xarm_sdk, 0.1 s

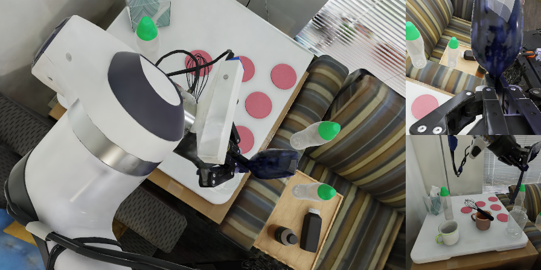R 488 74 361, -32 -74 -59, -95 26 18, 10. Camera 456 216 852, 17 -15 -97, -2 -99 14
arm.set_servo_cartesian([488.5, 74.1, 361.1, 163.5, -51.7, -92.4])
arm.set_gripper_position(96)

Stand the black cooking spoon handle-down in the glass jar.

arm.set_servo_cartesian([473.4, 54.5, 359.3, 166.5, -58.6, -99.4])
arm.set_gripper_position(0)
